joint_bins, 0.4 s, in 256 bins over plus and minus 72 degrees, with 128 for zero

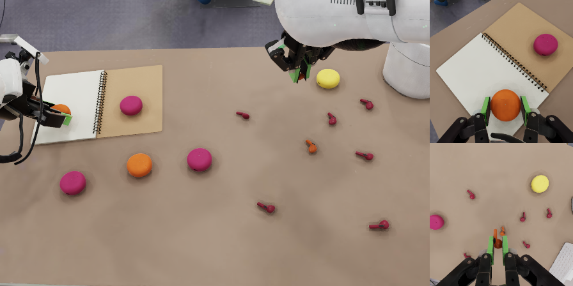R joints 20 13 15 -100 -6 121 16, 559 -53 164, 13 5 -99, 38 -93 1, 16. L joints -12 3 18 -137 -67 155 99, 575 440 38, 47 -32 -83, -57 -82 0, 49. Camera -12 18 694, 61 10 -78, 7 -99 -8

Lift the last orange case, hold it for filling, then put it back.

127 127 131 139 131 104 109 1 128 105 128 116 111 110 155 28
